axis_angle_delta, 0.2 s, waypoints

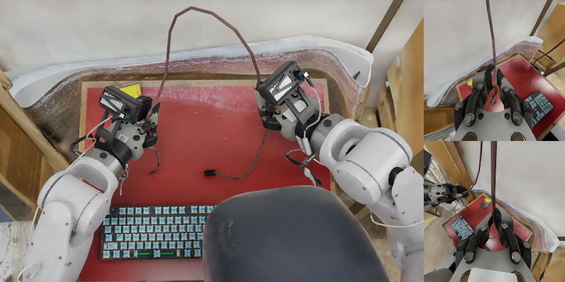R 443 -59 438, 73 57 -37, 62 -79 0, 5. L 472 132 349, 77 -56 -30, -59 -81 -1, 4. Camera 79 66 1284, 32 -4 -95, -12 -99 0

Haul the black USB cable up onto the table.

right position: -1.3 0.1 -3.2; rotation: -0.58 0.81 -0.11 4.6; gripper: 0.0
left position: -0.5 -0.4 -3.1; rotation: 0.24 0.69 0.69 2.9; gripper: 0.0
